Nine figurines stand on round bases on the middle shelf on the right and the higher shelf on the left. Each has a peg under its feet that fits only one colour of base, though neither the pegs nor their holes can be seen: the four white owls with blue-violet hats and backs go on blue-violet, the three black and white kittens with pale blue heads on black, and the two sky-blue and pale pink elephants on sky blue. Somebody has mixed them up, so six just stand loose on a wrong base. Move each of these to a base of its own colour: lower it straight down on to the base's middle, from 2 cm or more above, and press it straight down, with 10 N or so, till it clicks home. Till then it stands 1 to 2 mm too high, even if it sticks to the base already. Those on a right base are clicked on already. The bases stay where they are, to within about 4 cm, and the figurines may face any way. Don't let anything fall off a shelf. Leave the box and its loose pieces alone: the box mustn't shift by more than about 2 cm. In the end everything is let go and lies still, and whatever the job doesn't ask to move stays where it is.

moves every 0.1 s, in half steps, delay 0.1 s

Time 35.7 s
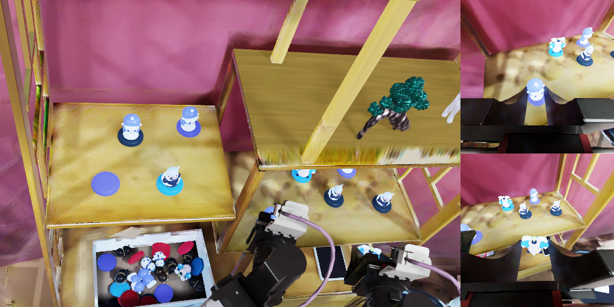C552 R608693351510508599599499490048 L565705370517511598598501482030

L502608498483502524490
L502628498478502529490
L502632498478502531490
L502634498476502531490
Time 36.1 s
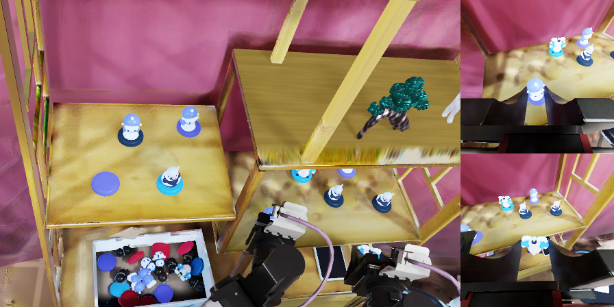C552 R608693351510508599599499490048 L565705370517510598598501483030

L504584499485502520490
L504536499492502511490
L503514496497502506526
L501490496500502500526
L502462498505502497519
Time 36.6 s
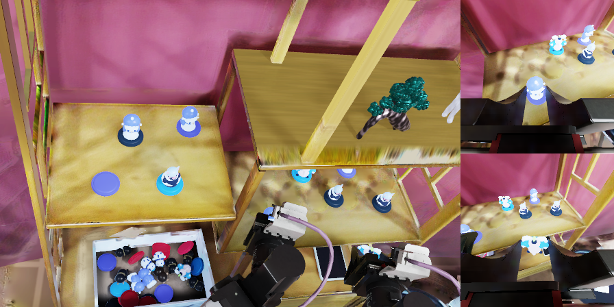C552 R608693351510508599599499490048 L565707370517512598598503482054

L504430499510502489500
L500412484510502487500
L494410469510500487500
L484436429513498494500
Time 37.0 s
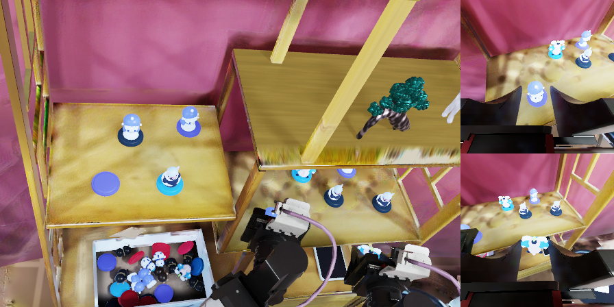C552 R608693351510508599599499490048 L565702370517511598599502483055

L474446393517494494500
L450442368525498495500
L423440368529500496500
L391436394528502500500
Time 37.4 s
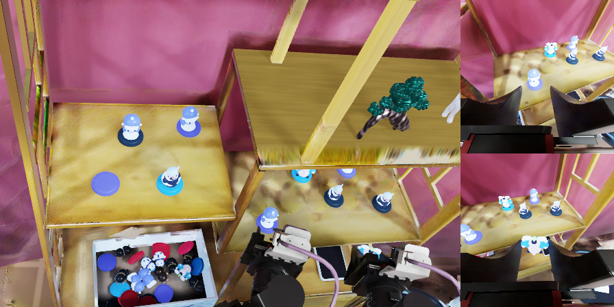C552 R608693351510508599599499490048 L561695352519499598598498481055

L376434416524504501500
L369404440516506500500
L371376452510508497500
L386368464503508494500
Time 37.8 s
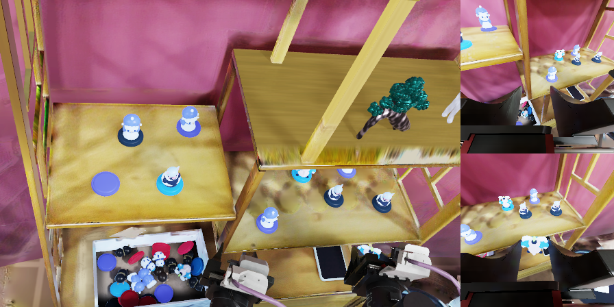C552 R608693351510508599599499490048 L539684340519494598598502481055

L401366470499508490500
L413384488493510491500
L420398507489510494500
L430416525491514493500
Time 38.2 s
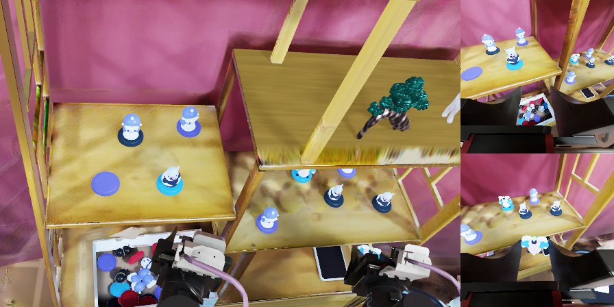C552 R608693351510508599599499490048 L516667339513501599599504487055

L444432537495520491500
L450458552494526497500
L454466558494530499500
L462466569496528499500
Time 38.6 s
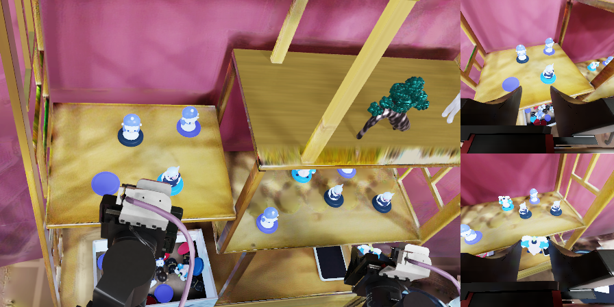C552 R608693351510508599599499490048 L498660350506508599600501494055

L471466579500524502500
L489470583502518502500
L495468580504510503500
L504468559506506503500
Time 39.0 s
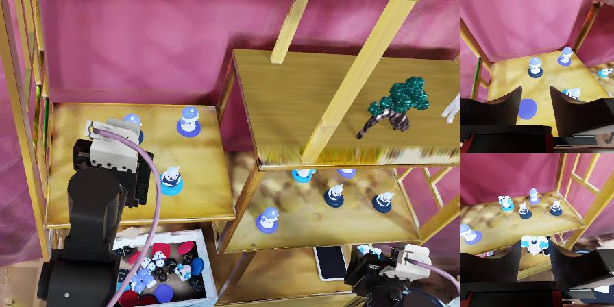C552 R608693351510508599599499490048 L491659368510513599600499490055

L500472540505502505500
L503494521501502504500
L502510512497502504500
L503510505
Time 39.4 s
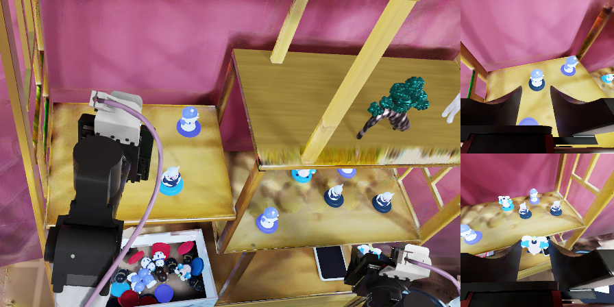C552 R608693351510508599599499490048 L491659375510515598600499490055

L504508503
L506504501
L504500501
L504500501
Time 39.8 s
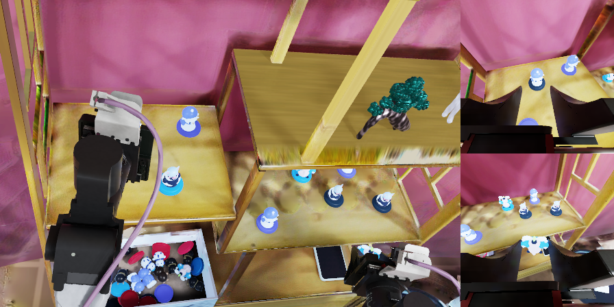C552 R608693351510508599599499490048 L491660375510516598600499490055

L504500501
L504500501
hold
hold
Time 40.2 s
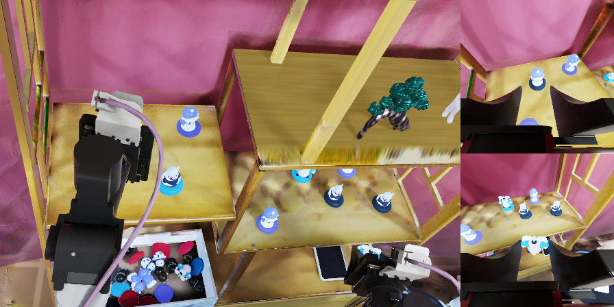C552 R608693351510508599599499490048 L491660375510516598600500490055

hold
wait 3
L503480506506500499500
L506462513512500500500
L507494537506500499500
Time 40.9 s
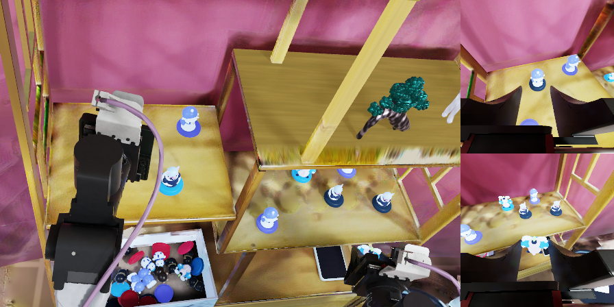C552 R608693351510508599599499490048 L490660377510514598600500490055

L509530554498500500500
L509544552492500499500
L508546547490500499500
L504528531
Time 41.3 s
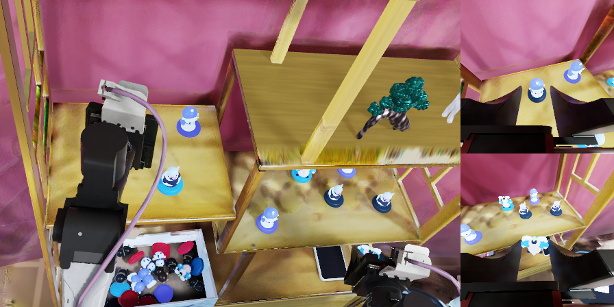C552 R608693351510508599599499490048 L492664385511516598599500489055

L502512514
L503502505
hold
hold
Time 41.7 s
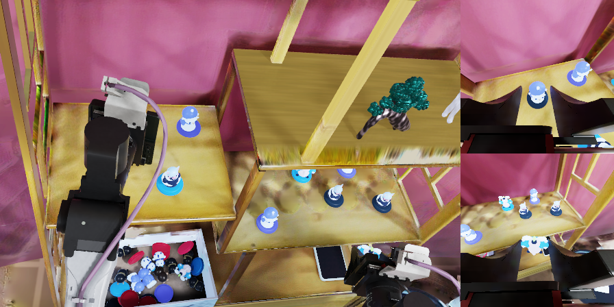C552 R608693351510508599599499490048 L492666387511516598599500489055

hold
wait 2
L498498500500496500460
L498498500500498500460
L498498500500498500476
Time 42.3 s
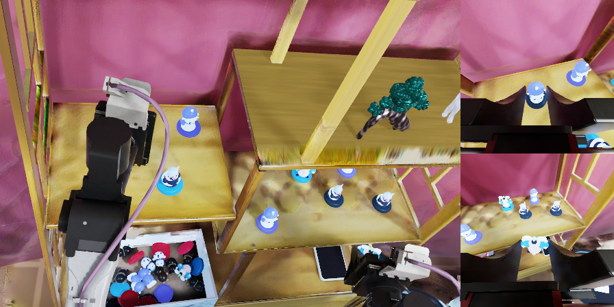C552 R608693351510508599599499490048 L492666387510516598599500489031

L498498500502498498484
L500498500502500500484
L500500498500500500484
L500466488504500499490
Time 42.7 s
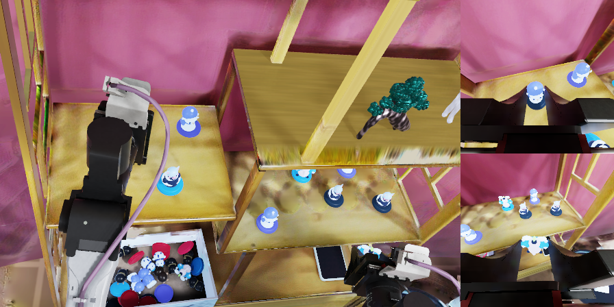C552 R608693351510508599599499490048 L492666387510515598600500490031

L501430480510500499490
L494408457514496500490
L487408434514492500490
L476454412504486499490
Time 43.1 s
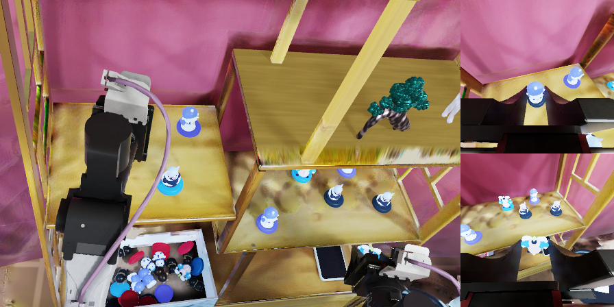C552 R608693351510508599599499490048 L491656382508513599600501492031

L466490398496480499490
L463504390496478499490
L461494390504476501490
L467494415506480499490
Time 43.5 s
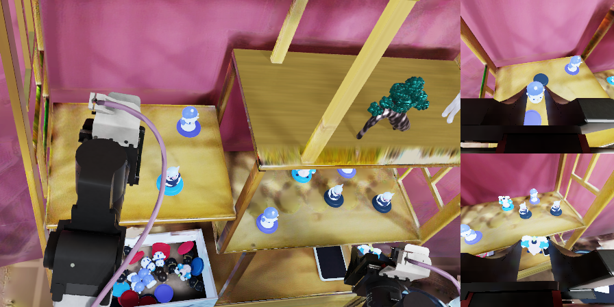C552 R608693351510508599599499490048 L487656367499516599600501501031

L474500438504486499490
L483508475500492500490
L490514501496494499490
L495510507
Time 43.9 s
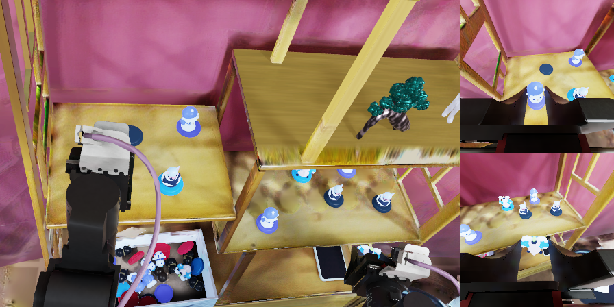C552 R608693351510508599599499490048 L485657360494515599600501506031

L495506505
L496504501
L496500499
hold
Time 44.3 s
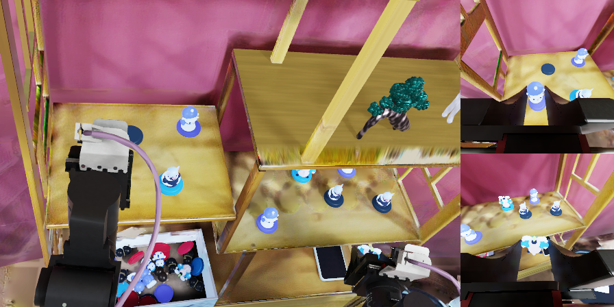C552 R608693351510508599599499490048 L484657360493516599600501507031

hold
L499504494502500500490
L498510488504500501490
L500520488
L500518484
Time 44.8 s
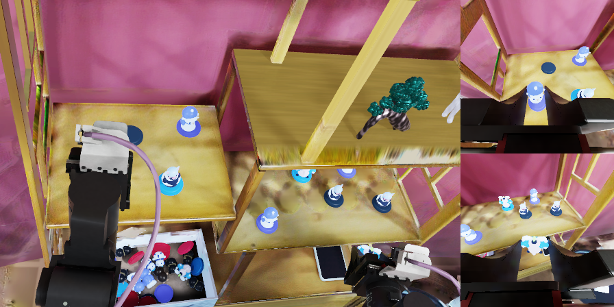C552 R608693351510508599599499490048 L484661361493516598600501507031

L500516486
L499518490
L498530500498500500490
L499540510492500501490
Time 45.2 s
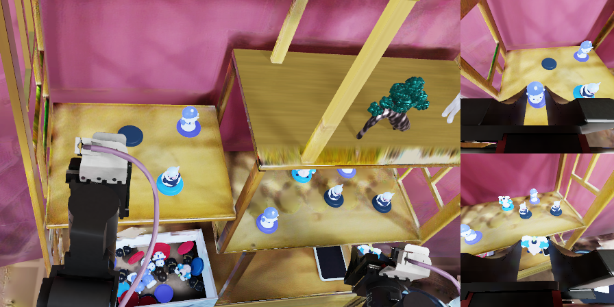C552 R608693351510508599599499490048 L484665360493516598600501507031

L500550514488500500490
L500570518480500499490
L499588522474500500490
L500602526468500500490
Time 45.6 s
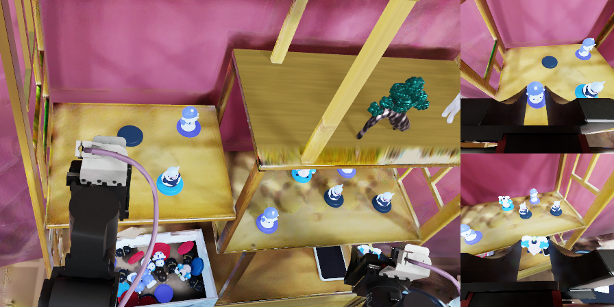C552 R608693351510508599599499490048 L484666360493515599600501507031

L501602524468500500490
L499596520468500500490
L499558510480500501490
L500518502492500501490
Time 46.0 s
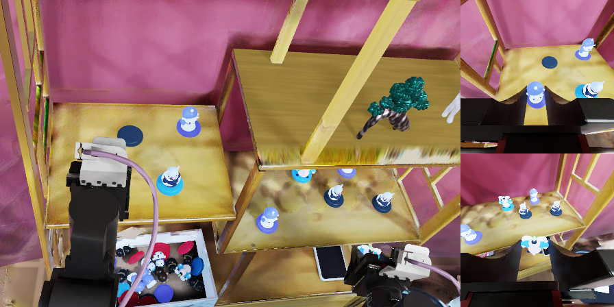C552 R608693351510508599599499490048 L484666360493514599600500507031

L501502496496500499525
L499484492502500500525
L499466490506500501519
L499432478516500500500
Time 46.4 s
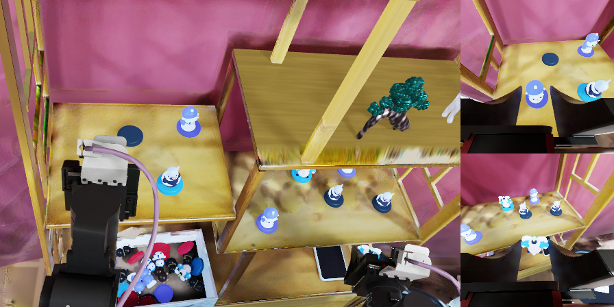C552 R608693351510508599599499490048 L484667361493518598600501507055

L500430468516500500500
L500446468510500499500
L509460451506502501500
L517460434508502499500
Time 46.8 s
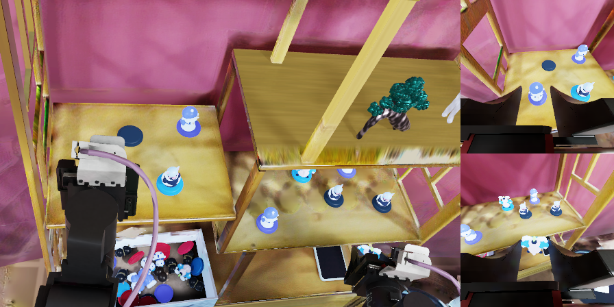C552 R608693351510508599599499490048 L484659356493513599600500508055

L536484440506504501500
L547502452504506501500
L564510473504510501500
L577514499506512499500
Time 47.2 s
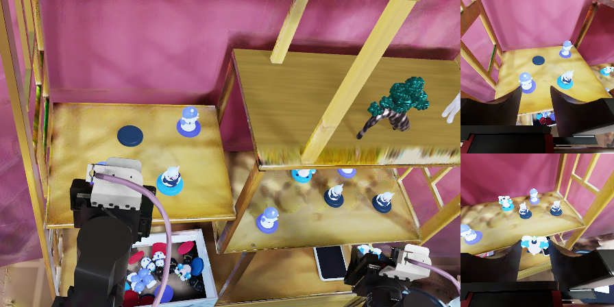C552 R608693351510508599599499490048 L494658348500511599600501500055

L578514519506512501500
L569518524504510501500
L548510519
L534510515500504502500
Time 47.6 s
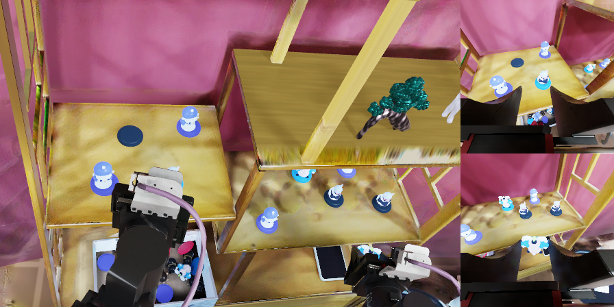C552 R608693351510508599599499490048 L508659351510507599600500490055

L515506508
L505504505
hold
L504504501
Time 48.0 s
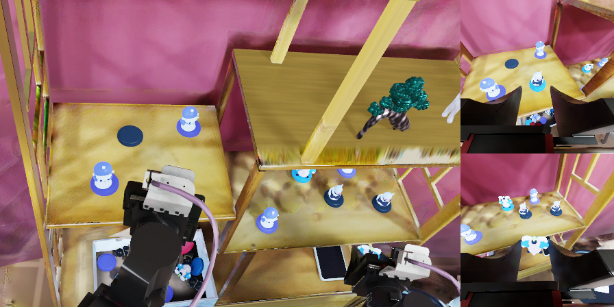C552 R608693351510508599599499490048 L510660352510507599600501490055

L504502501
hold
hold
hold
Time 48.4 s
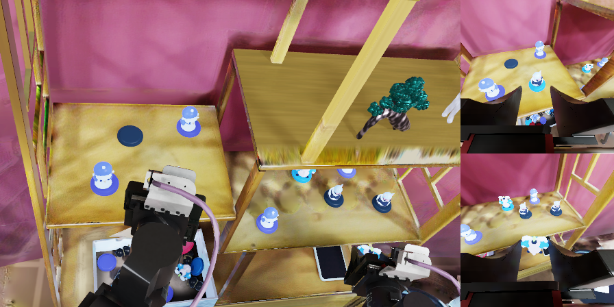C552 R608693351510508599599499490048 L510660352510507599599501490055

hold
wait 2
L500502514
L502506529
L506518545
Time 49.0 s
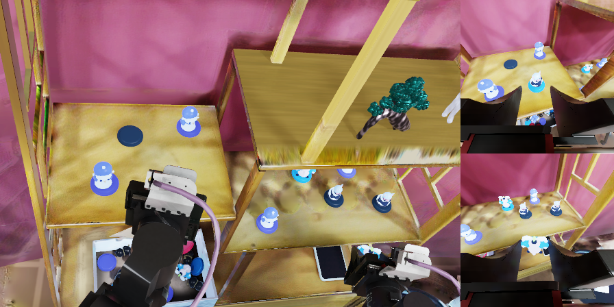C552 R608693351510508599599499490048 L511659353510505599599500490055

L508530560
L510534556495502503500
L510530546495504503500
L506522529498504502500
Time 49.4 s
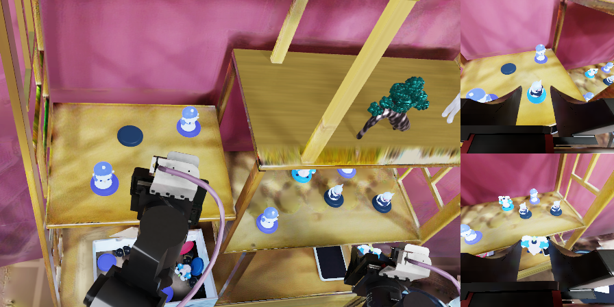C552 R608693351510508599599499490048 L512664362508506599600500492055

L503516521
L502512512
L501508508
L501504506
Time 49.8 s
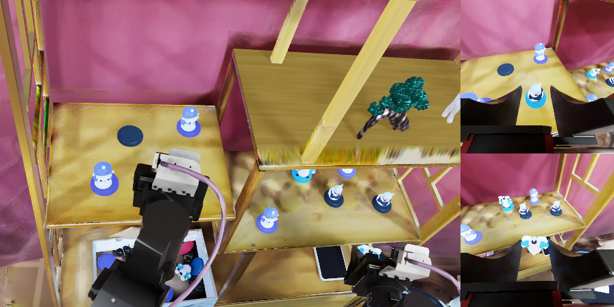C552 R608693351510508599599499490048 L512665364508506599600500492055

L501504506
L501504506
L501504506
L501504506500504502460
L501502504500504502460
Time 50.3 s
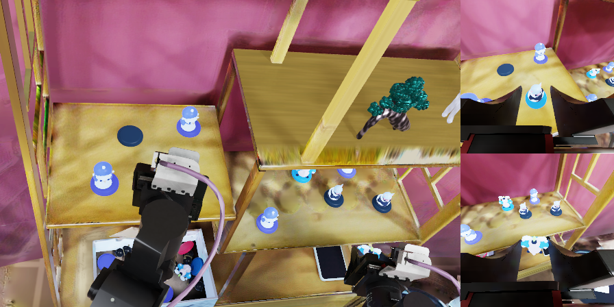C552 R608693351510508599599499490048 L512665364509506599600500491038

L502502502500502502475
L502502500498502502485
L502502500498500502485
L502502500500500500485
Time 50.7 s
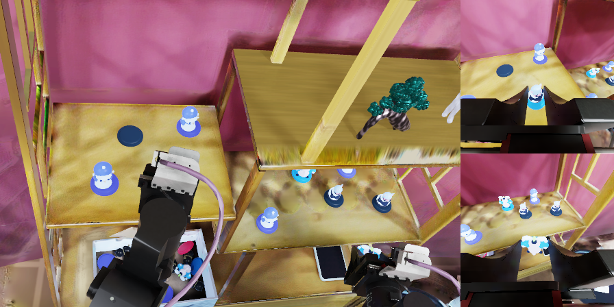C552 R608693351510508599599499490048 L512665364510506599599501490028

L497464494504500499490
L494430487508498497490
L480414499509486495490
L464414509511472493490
L441438534509446495490
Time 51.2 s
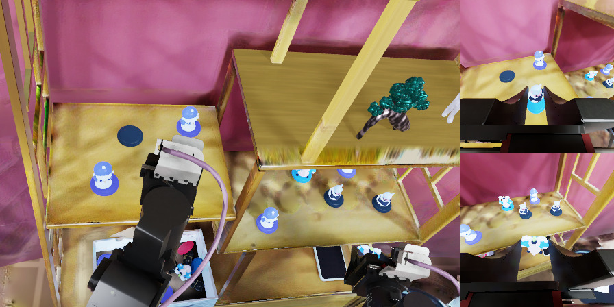C552 R608693351510508599599499490048 L511656366507504600600500492028

L420462552503426494490
L405480560501414494490
L399484557503408494490
L403490541505414493490
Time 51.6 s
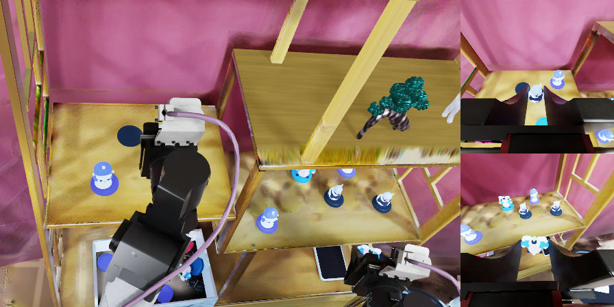C552 R608693351510508599599499490048 L502653379473505596596502527028

L409494528507420493490
L424496508507436493490
L440496494509450493490
L461504491505466497490
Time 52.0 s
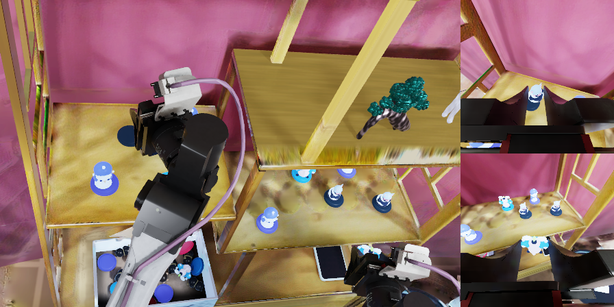C552 R608693351510508599599499490048 L493656387445506584584503554028

L476512495500478498490
L484510496500484498490
L486506496503488496490
L487500492503490496490
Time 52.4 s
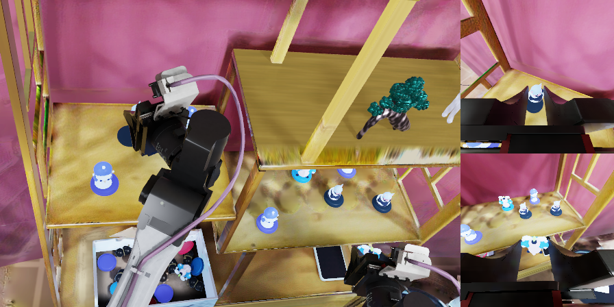C552 R608693351510508599599499490048 L492658387441506580580504559028

L487498490503490496490
L487498490505492497490
L489492490506492497490
L489494488505492497490
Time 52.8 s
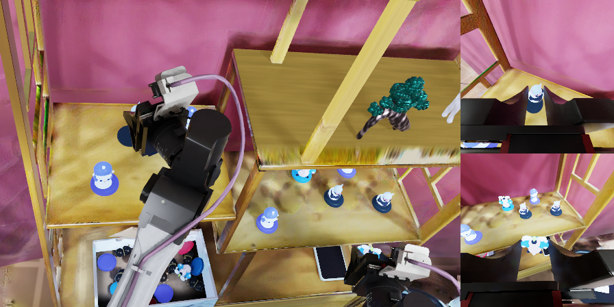C552 R608693351510508599599499490048 L491659388439507579579505561028

L490488484505494497490
L492486487
L495486491
L497490494
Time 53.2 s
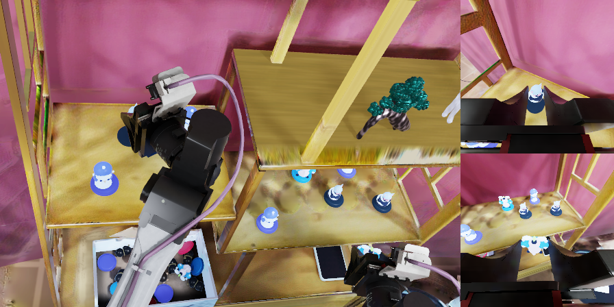C552 R608693351510508599599499490048 L490658386437506577578502563028

L500496498
hold
hold
hold
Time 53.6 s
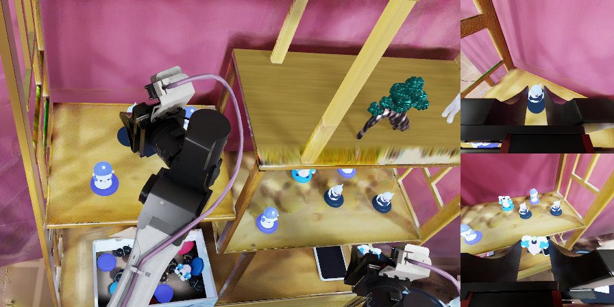C552 R608693351510508599599499490048 L490657386437506577578502563028

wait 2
L495500495
L489498488502500500490
L489506488
L493510489
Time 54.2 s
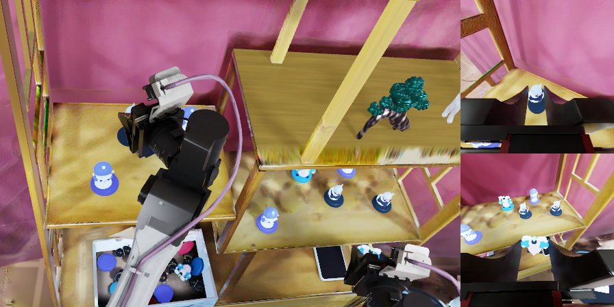C552 R608693351510508599599499490048 L489658385436505577577501564028

L497518492
L499526494
L499530496
L499528496
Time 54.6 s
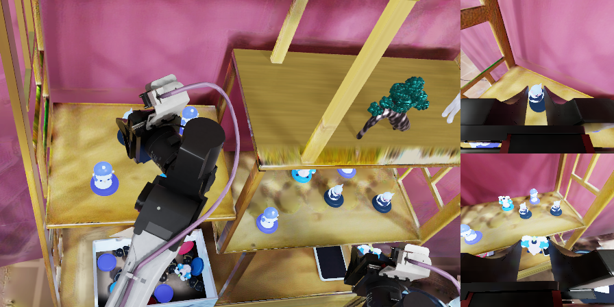C552 R608693351510508599599499490048 L489662385436505577577500564028

L501534504495502503490
L504544513491502505490
L508556517485502506490
L509566521481502507490
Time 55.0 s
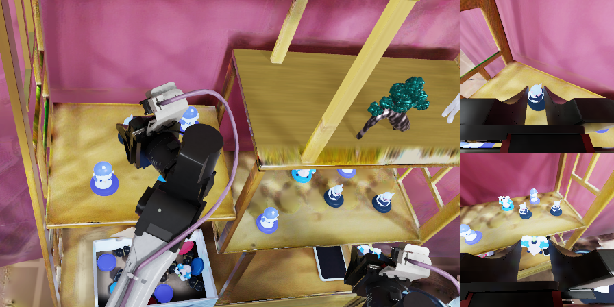C552 R608693351510508599599499490048 L489665385436505577577501564028

L512582528474502511490
L515598534468502512490
L515600536468502514490
L515602536468502514490
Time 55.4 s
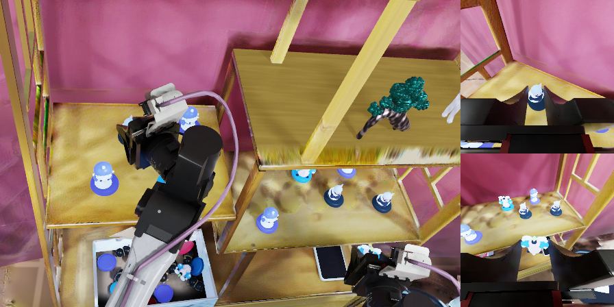C552 R608693351510508599599499490048 L489665385436505577577500564028

R484472496502496500490 L511564524479502509490
R469446490506492499490 L506530513487502506490
R447434491506488501490 L503514506491502505530
R440440494502488502490 L500496500496502501530
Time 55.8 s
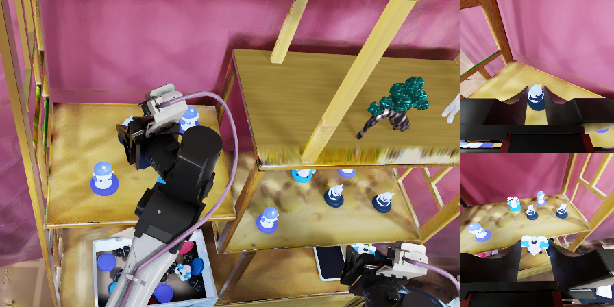C552 R601687349500505600600498500048 L489666385436506577577501564035

R440456494495492503490 L501474496504502499522
R446460497495496505490 L499454492510502497500
R445456492497496506490 L506460489506502497500
R441452490499496506490 L514472490
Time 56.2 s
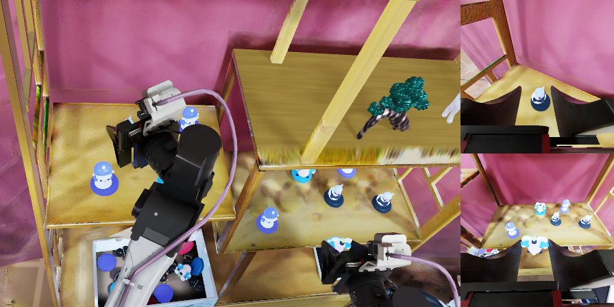C552 R584681347481508598598499519048 L488659382436503577577497564057

R423446487501492504490 L525466477
R407442487501488504490 L531456464
R391436487501484504490 L518444432502502500500
R381432488501480504490 L495436406506504497500
